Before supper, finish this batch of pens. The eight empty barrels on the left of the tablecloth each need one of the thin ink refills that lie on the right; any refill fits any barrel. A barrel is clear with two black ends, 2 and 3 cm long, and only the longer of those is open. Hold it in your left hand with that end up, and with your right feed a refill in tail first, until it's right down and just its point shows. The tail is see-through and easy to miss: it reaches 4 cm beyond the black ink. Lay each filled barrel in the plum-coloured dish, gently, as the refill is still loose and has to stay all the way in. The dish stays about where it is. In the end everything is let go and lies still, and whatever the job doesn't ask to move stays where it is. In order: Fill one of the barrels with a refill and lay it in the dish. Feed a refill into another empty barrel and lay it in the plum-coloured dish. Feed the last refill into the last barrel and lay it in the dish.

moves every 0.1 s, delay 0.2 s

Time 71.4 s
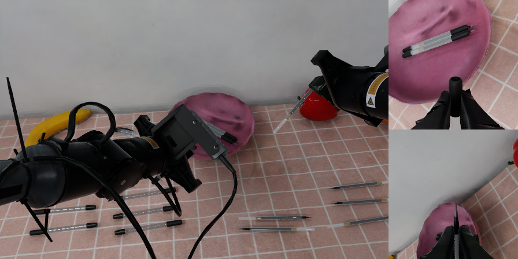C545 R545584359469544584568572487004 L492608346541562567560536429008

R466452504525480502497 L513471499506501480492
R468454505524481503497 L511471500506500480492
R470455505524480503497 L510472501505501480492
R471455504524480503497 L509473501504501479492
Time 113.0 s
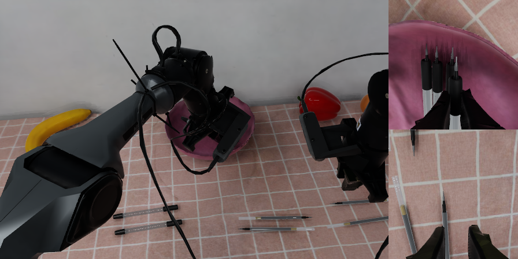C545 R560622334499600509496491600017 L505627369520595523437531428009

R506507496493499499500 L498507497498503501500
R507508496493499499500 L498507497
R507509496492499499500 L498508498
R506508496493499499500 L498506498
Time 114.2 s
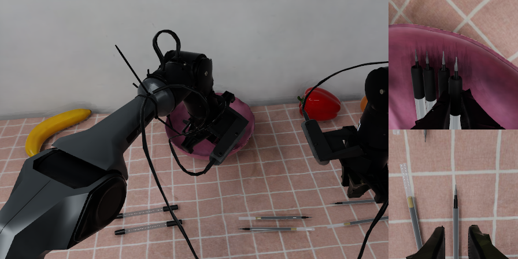C545 R563626333500600498494502600017 L505630369520596520435529430009

hold
hold
hold
hold
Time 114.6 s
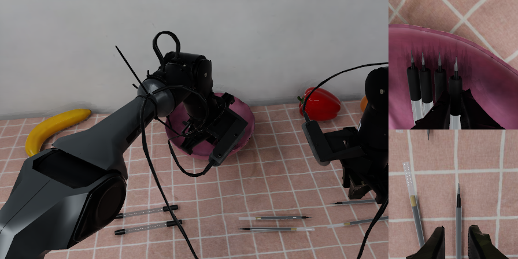C545 R563626333501600498494502600017 L504630368520596520435528430009

L500500500500500500514
L500500500500500500511
L500499500500499500506
hold
hold
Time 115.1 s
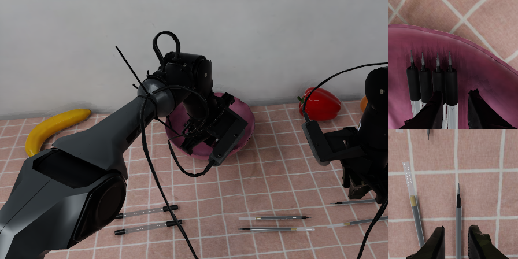C545 R563626333501600498494502600017 L504630368520596520435528430019

hold
L499492499
L498485498
L494475492499494499500
L490466487498488498500
L483469479495481499500
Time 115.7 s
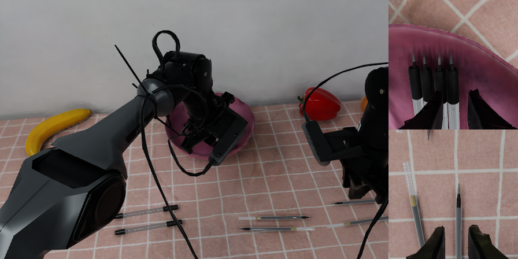C545 R563626333501600498494502600017 L504628368520596520436528429019

L478476473493477500500
L473487467491477501500
L472493465491477502500
L480496476494484502500
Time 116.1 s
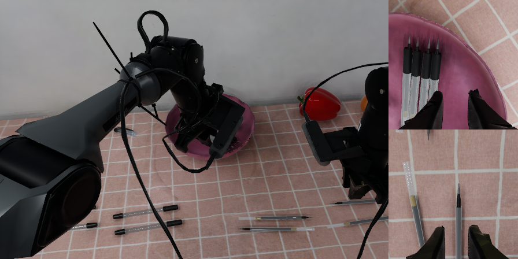C545 R563626333501600498494502600017 L498619358516597516453522415019

L480498477495484502500
L478500474494483503500
L481500478495485502500
L480503477495484503500
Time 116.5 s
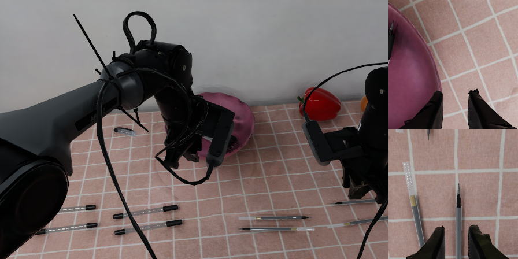C545 R563626333501600498494502600017 L491619348511599510470513406019

L479505476494483503500
L482505479495485503500
L484506483496486503500
L487506486497487503500
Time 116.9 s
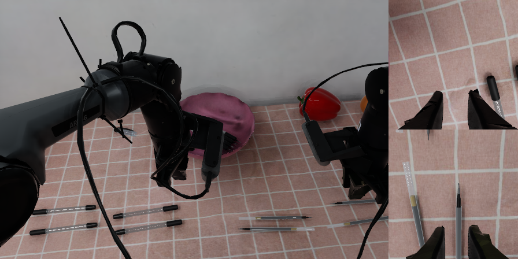C545 R563626333501600498494502600017 L485621340506600504487505401019

L488506487497487503500
L489505489498489503500
L492502494499493502500
L495502497499494502500
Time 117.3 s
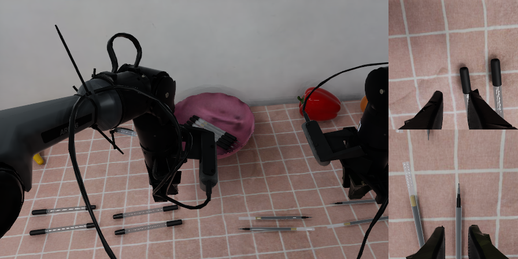C545 R563626333501600498494502600017 L481624334503600500500500400019

L496503498499495502500
L495505497499494502500
L495507496499494503500
L495508496498494503500
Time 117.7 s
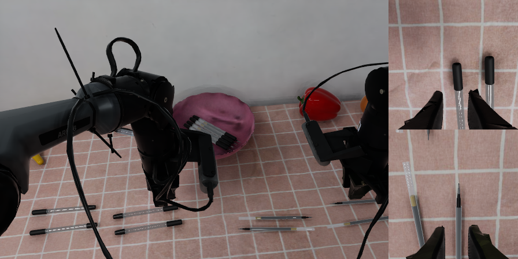C545 R563626333501600498494502600017 L480625333502600499506499400019

L495507497498495503500
L496506498499497502500
L497506498
L498505498
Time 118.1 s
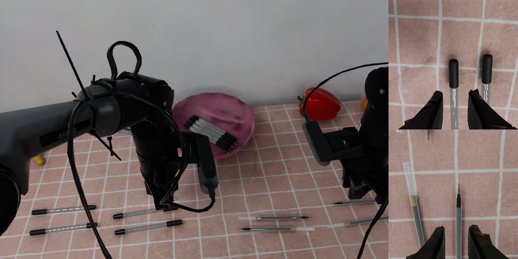C545 R563626333501600498494502600017 L479626332501600498512498401019

L498504499
L498504499
L499504499
L499503500
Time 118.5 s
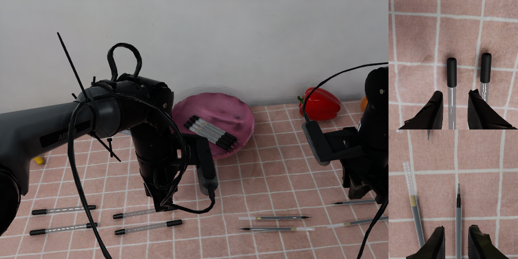C545 R563626333501600498494502600017 L478626332500600498513498401019

hold
hold
hold
hold
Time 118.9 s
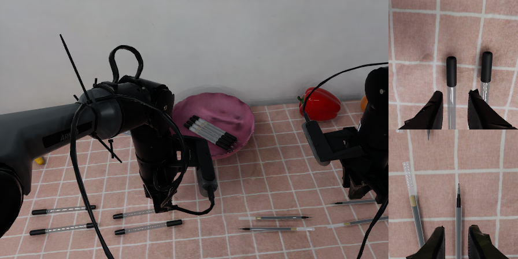C545 R563626333501600498494502600017 L478627332499600498513498401019

R501509501 L501508501
R501516502 L502515502
R502520502500501500500 L502519502
R501518501 L502516501
R501515500 L502513500
R500513500 L501511500
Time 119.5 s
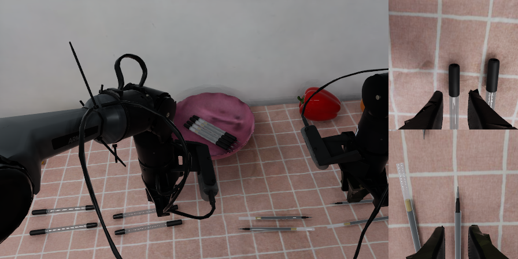C545 R563631333501600497494503600017 L478632333499600498513498401019

R500512500 L501510499
R501512499 L501509499
R501511499 L501507499
R500510499 L501507500
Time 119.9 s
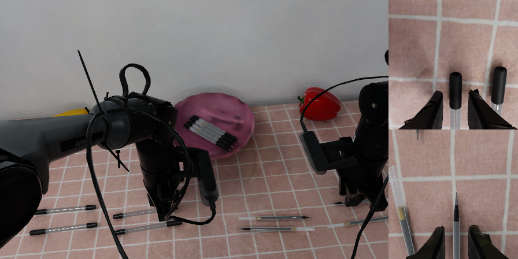C545 R563634333501600497494503600017 L478636333499600498513498401019

R500510499 L501507499
R500508499 L501505499
R500506499 L501503499
R500504499 L501502499
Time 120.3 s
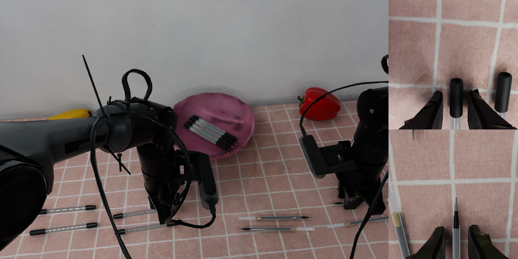C545 R563637333501600497495503600017 L478638333499600498513498401019

R500503499 L501502499
R500502499 L501502499
R500502499 L501502499
R500502499 L501502499
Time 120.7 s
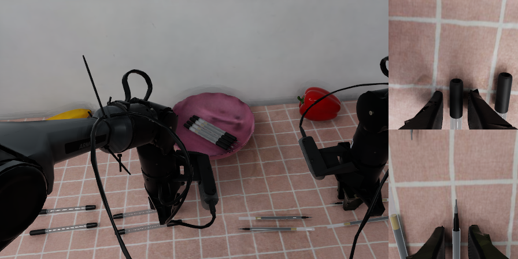C545 R563637333501600497495503600017 L478638333499600498513498401019

R500502499 L501502499
L501502499
L501501499
L501501499
R500501499500500500483 L501501499500500500480
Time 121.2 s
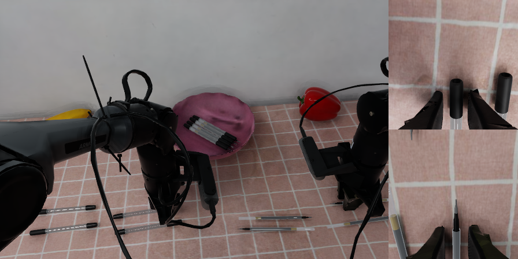C545 R563637333501600497495503600017 L478638333499600498513498401019

R500501499500500500483 L501501499500500500480
R500502500500500500495 L500501498499500500492
L500501499499500500492
L500501499499500500492
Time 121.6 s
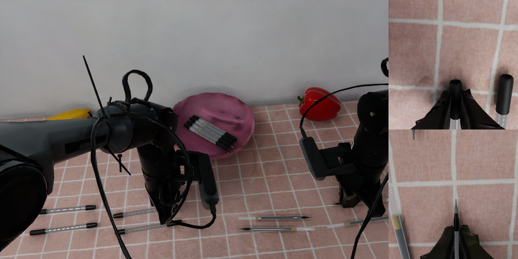C545 R563637333501600497495503600004 L479638333499600499513499401008

hold
R500494500 L500494499
R500487500 L500487499
R499480501505504500497 L501482500503499499492
R497473504511508500497 L502478501507498498492
R496471505516512501497 L503475503512495496492
R494472508519514501497 L504473507516494495492
R492473509520515503497 L504473511518493494492
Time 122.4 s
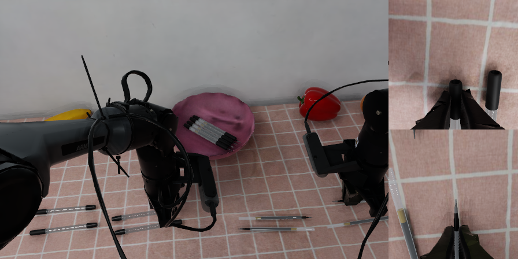C545 R564632333501600505503495600004 L479636331500600500515500401008

R491472510521515505497 L505473511518493493492
R491471511521515507497 L505473511518493492492
R490470512520515508497 L506473511518493491492
R489469513519514510497 L507472511518493490492
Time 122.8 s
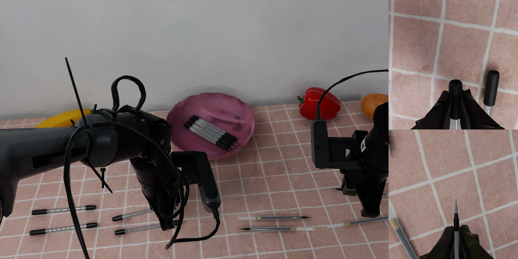C545 R562626335500597526521475594004 L480632331504599516522515404008

R488468513519513512497 L508471512518493489492
R487467513519512514497 L508471512517494489492
R486466512519512515497 L508470512517494488492
R485465513518512516497 L509470512516495487492
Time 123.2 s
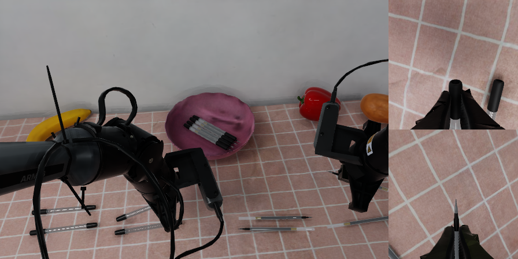C545 R559619338495589544539461583004 L481628332512594532531527409008

R485464513517511518497 L509469511516495486492
R484464513516510519497 L510469511515495485492
R484463513515509520497 L511469511515495485492
R483463513514508521497 L511468511514495484492
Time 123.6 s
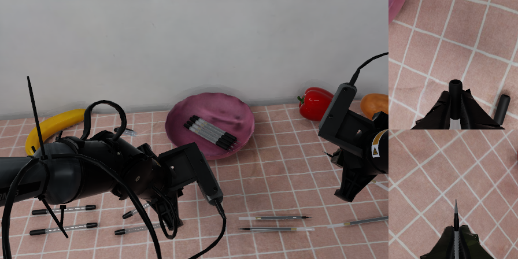C545 R555611341487579560558457569004 L483623334521587544540534415008

R483462513514507521497 L511468511513496484492
R483462513513507523497 L511467511513496483492
R483461512511507525497 L511467511512496482492
R482461512510506526497 L510467511511496482492
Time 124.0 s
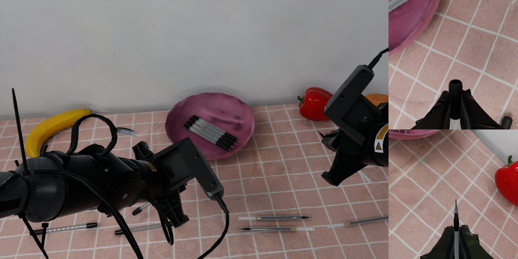C545 R550602345476564573574464556004 L487618335532577555550536421008

R481461512509504526497 L510467512511496481492
R481461511508502525497 L510467511510497480492
R483460512508501525497 L510467511509498480492
R484459513507501525497 L509466511508498480492
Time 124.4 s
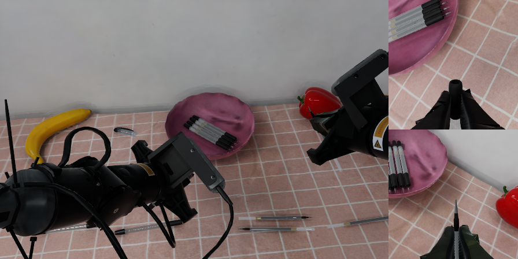C545 R545595348466552578585481550004 L490615337541567562558533425008

R483458514507500525497 L509466511508498481492
R483460514506499525497 L509467510508498481492
R484462513504498525497 L509468509507499480492
R484463513503497525497 L508470510506499480492
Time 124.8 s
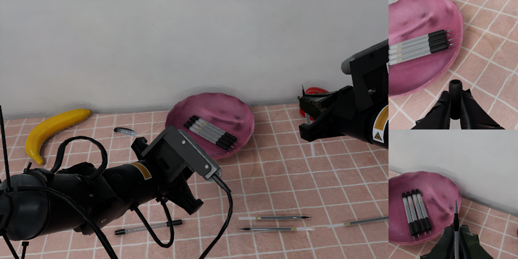C545 R540586351455537581588503548004 L494610338551556565565525428008

R484463513502496525497 L508471510505500480492
R483463512502494525497 L509474509504501481492
R483463512501493524497 L509475509503501481492
R481462512500492524497 L509475509503502481492
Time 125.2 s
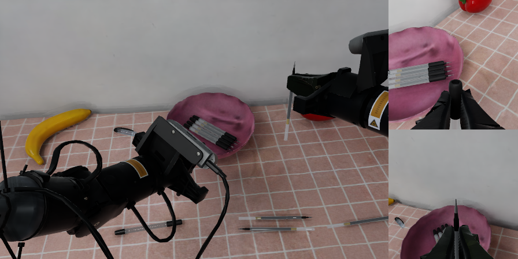C545 R534578355443523579582528550004 L497604340561542567569513429008

R481462512500491523497 L510475509503502481492
R480462511500489522497 L512474510503503482492
R479462511500488521497 L513471512503504482492
R477466510500488518497 L512472513504504485492
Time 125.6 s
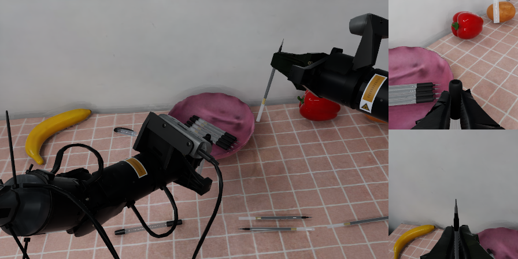C545 R528570359432509573566550556004 L501602341569531566569499428008

R478472508500489514497 L510474513505503488492
R484478505501492509497 L507477511505502493492
R487487499502495505497 L503480509505501495492
R490493496503497502497 L501481507505500497492
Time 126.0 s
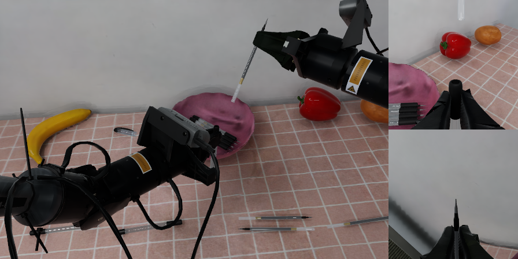C545 R522565362424498565550563560004 L504599344574522563566491425008

R491496494503499500497 L500482506504500497492
R493497494503500500497 L499483506504500497492
R496496497503501500497 L499483506504500497492
R497494497503501501497 L500485505504500498492
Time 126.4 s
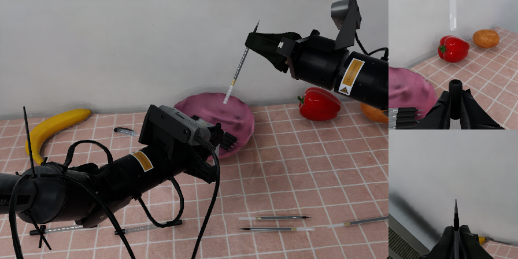C545 R519566361422498563547563561004 L505598344575521563566491425008

R496494497503500501497 L500489503
R495496496503500501497 L500492501
R495496496503500500497 L500494500
R497495498503501500497 L500495500
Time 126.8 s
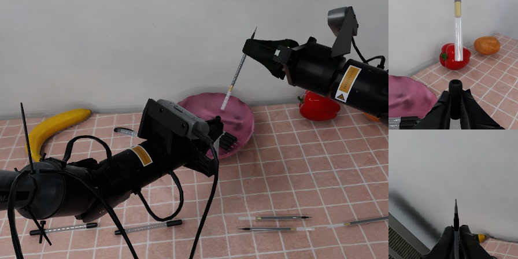C545 R518568359422498562547563561004 L505595345575518563565492425008

R498493499503501500497 L500497500
R499491500503501501497
R499491500
R499491500
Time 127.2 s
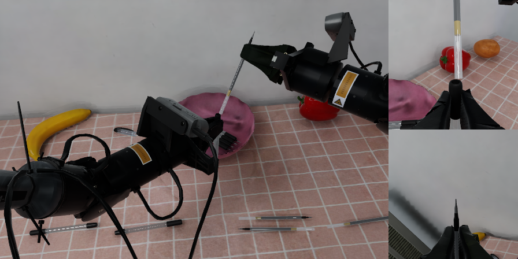C545 R518569359422498563548563561004 L505594345575518564565492425008

R498491500
R499492500
R499492500
R500493500
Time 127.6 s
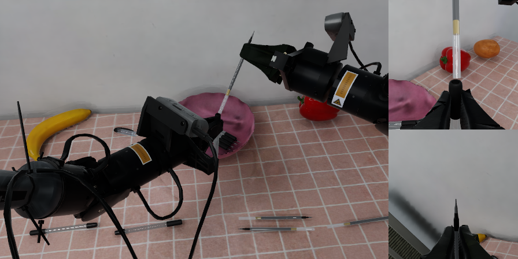C545 R517568359422497563547563562004 L505594345575517564565492425008

R500494500
R500494500
R500495500
R500497500
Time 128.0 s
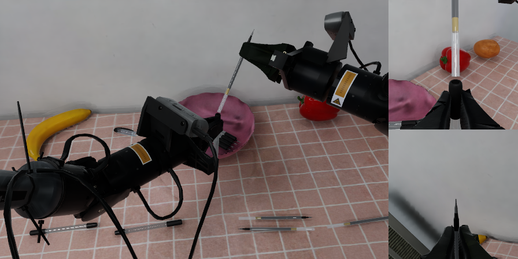C545 R517567359422496563547562562004 L505594345575517564565492425008

hold
hold
hold
R499504499
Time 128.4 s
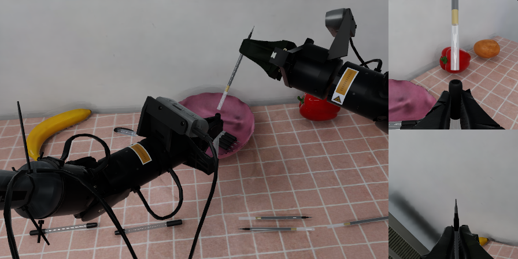C545 R517566359422495563547562563004 L505594345575517564565492425008

R497506497
R497507496
R498511496
R499513496
R500511497
R500510499
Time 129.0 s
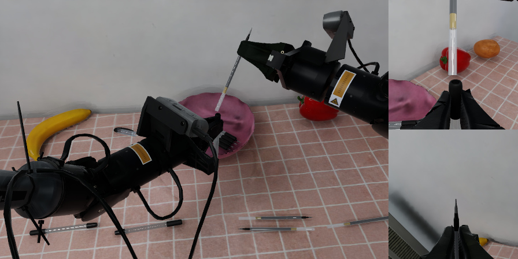C545 R517567358423495563548561563004 L505594345575517564565492425008

R501510500
R502510501
R503510502
R502510502
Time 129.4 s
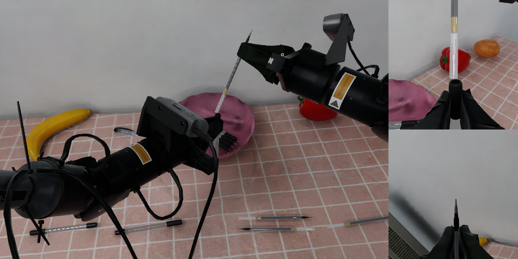C545 R516567358423494563547561564004 L505594345575517564565492425008

R503509501
R502508501
R502508501
R502508500
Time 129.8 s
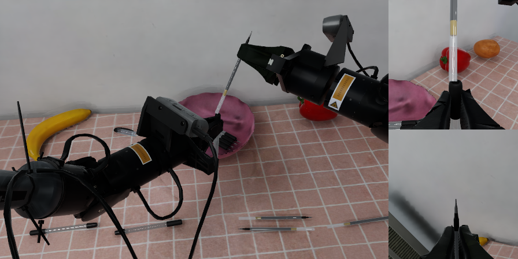C545 R517568358423494563547561563004 L505594345575517564565492425008

R502508500
R501507500
R500506500
R500506500
R500505500
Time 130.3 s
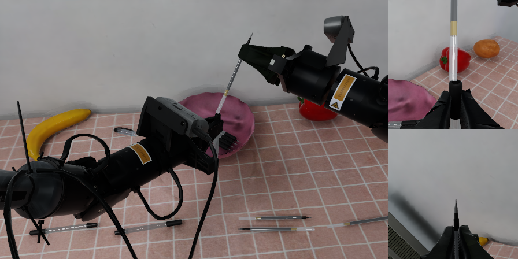C545 R517568358423494563547562563004 L505594345575517564565492425008

R500504500
R500504500
R500504500
R500504500
R500503500
R500503500
R500503500
R500502500
hold
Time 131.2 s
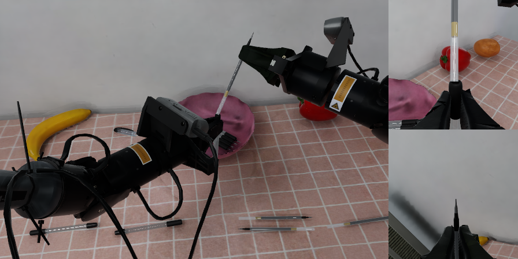C545 R517569358422495563546562563004 L505595345575518564565492425008

hold
R496497497505499495507 L500499500500500500507
R491494493509499490500
R487492489514498486500
R485491487516498483500
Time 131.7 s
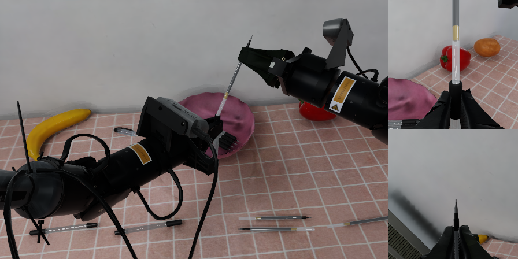C545 R516569358422495562548559565004 L505595345575518563565493425008

R484493487516498482500
R484495487516499481500
R484501487515499482500
R484506487515499483500
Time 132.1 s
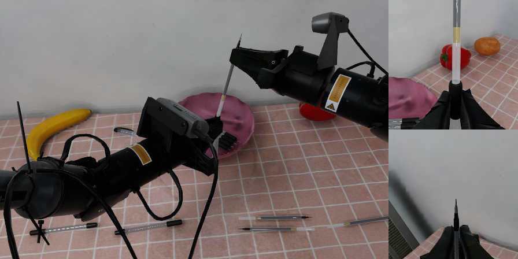C545 R512567354420499559555538575004 L505595345575519563565493425009

R488517488510500489500 L500498500
R492524490507500493500
R497514495503501499500
R498511497 L499503501
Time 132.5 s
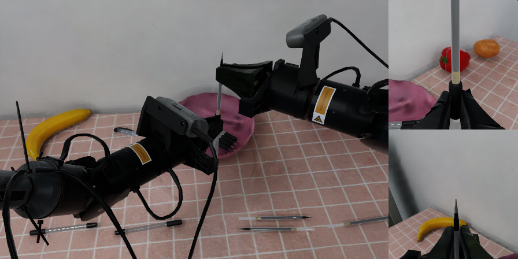C545 R507574349418507557558517580004 L505594345576517563565493424009

R498509498501501504500 L499503501
R498509498501501504500 L500503500
R499503498501500504500 L499503500
R499500499502500504500 L499503500
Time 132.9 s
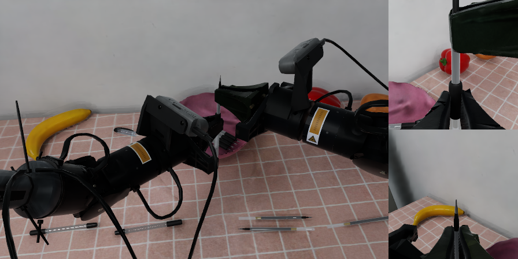C545 R506581347419508558558516580004 L505594345576517563565493424009

R499499499502501504500 L499503500
R499498499501501505500 L500503500
R499498499501501504500 L500502500
R499497500501501504500 L500502500
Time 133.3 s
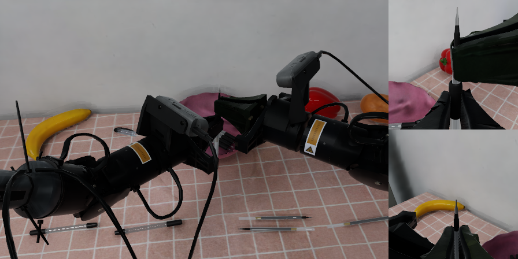C545 R506585347419508558558516580004 L505594345575517563565493424009

R499498499501500504500
R499500499501500503500
R499500499
hold
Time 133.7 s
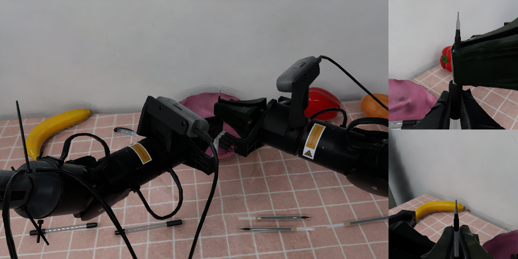C545 R506585347419506558558517580004 L505594345575518564565493425009

R499498499
R499497499
R499496499
R499497500
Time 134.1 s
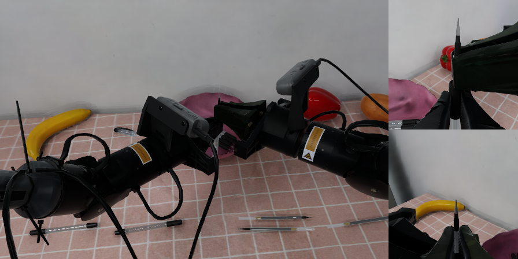C545 R506586346419506558558516580004 L505595345575518563565493425008

R500497500
R500497500
R500497500
R500497500
